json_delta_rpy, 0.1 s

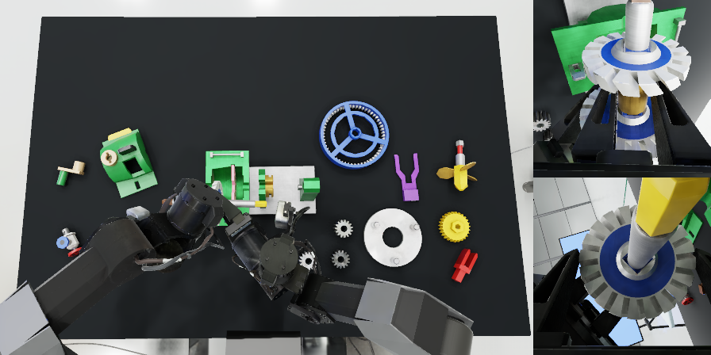R 365 92 192, 74 60 -30, -33 -6 -94, 84. L 368 127 191, 41 -9 -91, 91 0 41, 22. Camera 325 3 853, 14 0 -99, 0 -100 0

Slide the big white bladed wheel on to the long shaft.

{"right": {"position": {"x": 0.0, "y": 0.7, "z": 0.0}, "rotation": {"roll": -0.4, "pitch": 0.1, "yaw": -0.1}, "grip": 0.45}, "left": {"grip": 0.00}}
